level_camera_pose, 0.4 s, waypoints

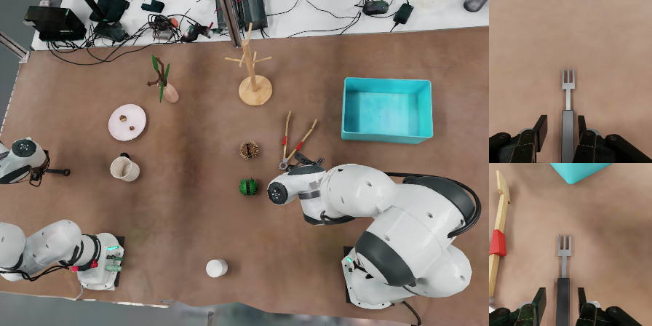R 84 1199 291, 33 87 38, 76 0 -65, 41. L -1080 1189 355, -53 85 4, 14 3 99, 39. Camera 1247, -13 95 28, 99 14 0
R521800323533587538576500435041 L230797339447585504514503599039

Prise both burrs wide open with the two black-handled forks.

R521800323533587538576499435040 L233800339451587507513500599038
